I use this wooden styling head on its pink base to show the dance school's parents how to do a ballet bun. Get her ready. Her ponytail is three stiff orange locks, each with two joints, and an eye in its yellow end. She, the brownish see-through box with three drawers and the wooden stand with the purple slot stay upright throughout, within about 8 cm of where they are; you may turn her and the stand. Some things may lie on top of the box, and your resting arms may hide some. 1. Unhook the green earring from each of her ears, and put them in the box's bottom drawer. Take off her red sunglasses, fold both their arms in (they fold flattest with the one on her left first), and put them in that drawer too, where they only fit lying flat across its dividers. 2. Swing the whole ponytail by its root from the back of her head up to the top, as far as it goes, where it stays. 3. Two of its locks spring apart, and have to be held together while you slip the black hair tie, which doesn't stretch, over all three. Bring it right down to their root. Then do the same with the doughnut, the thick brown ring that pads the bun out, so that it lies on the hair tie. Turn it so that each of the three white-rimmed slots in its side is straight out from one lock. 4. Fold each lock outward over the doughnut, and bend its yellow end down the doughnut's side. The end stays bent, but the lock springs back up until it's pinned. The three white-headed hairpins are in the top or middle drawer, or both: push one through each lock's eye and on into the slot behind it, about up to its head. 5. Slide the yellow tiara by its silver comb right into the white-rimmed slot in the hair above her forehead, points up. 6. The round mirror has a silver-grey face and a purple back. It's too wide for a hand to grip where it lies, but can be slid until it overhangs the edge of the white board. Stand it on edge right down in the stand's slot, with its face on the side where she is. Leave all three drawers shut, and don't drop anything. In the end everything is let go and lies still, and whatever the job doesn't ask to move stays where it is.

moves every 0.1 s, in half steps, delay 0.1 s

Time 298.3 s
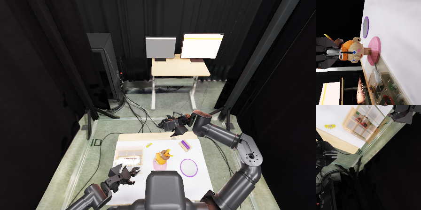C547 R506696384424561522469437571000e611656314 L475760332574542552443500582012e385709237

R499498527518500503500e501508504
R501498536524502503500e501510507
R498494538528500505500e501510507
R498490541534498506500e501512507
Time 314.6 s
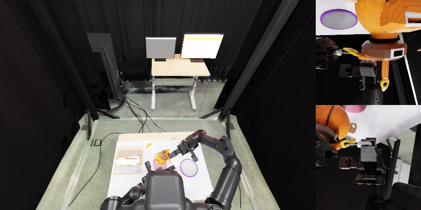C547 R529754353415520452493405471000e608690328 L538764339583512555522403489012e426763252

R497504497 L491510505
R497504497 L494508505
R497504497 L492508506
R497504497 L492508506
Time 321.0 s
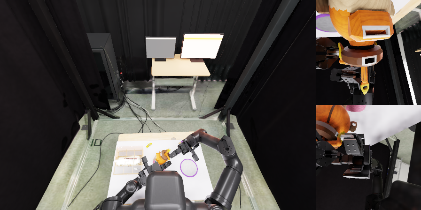C547 R531752353415521452493405471000e608689328 L531764347583513555522403489012e422762258

R507496502
hold
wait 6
R508494504 L498500501500500500516
R518488509 L498500501500500500516
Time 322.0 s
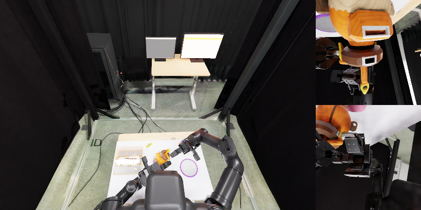C547 R532750353415521452493405471000e609688327 L531764347583513555522403489012e422762258

R523486515 L498500501500500500513
R523486515 L508494494
R515492508 L506494495
R512494508 L498494486
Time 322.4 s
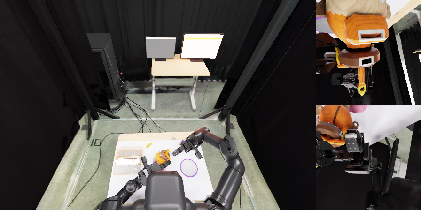C547 R536748355415521452493405471000e610687327 L530765348582513556523403489025e422761258

R513494510 L489496478
R515494511 L482498476
R512494508 L482498481
R507496505 L490498488
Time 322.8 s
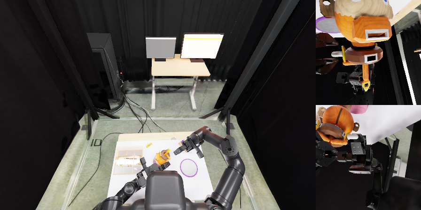C547 R539747357415521452493405471000e610686327 L528764345582513555523403489026e419760255

R507498505e506510498 L491500489
R507498505e506512498 L491500486
R504496505 L490500485
R503498503 L490500485
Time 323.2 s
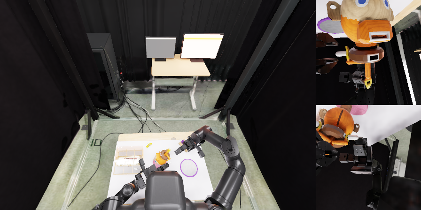C547 R540746358415521452493405471000e611687326 L526764342583513555522403489026e417758253

R503498503 L491500486
R503498503 L493500488
R503498503 L494500490
R503498503 L492500491
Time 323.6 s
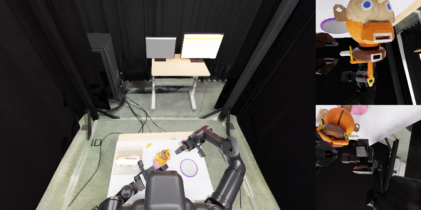C547 R541746358415521452493405471000e611687326 L524764340583513555522403489026e415757251

R503498503 L492500491
R503498503 L494500492
R503498503 L496502493
R503500503 L496502493
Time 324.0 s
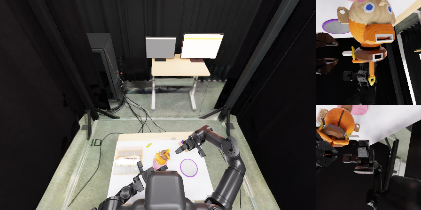C547 R541746358415521452493405471000e611687326 L523764338583513555522403489026e413756249

R503500503 L495500494
Re506510498 L496500495
R501500502e506512498 L496500495
R500498503 L496500493
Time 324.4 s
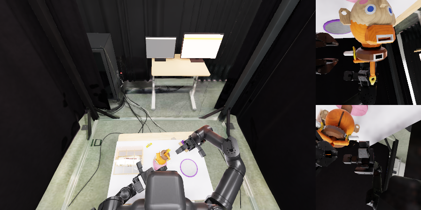C547 R542746358415521452493405471000e611688326 L522764337583513555522403489026e412755249

R501498502 L495500494
R503498503 L496500495
L496500495
R503500500 L496500493
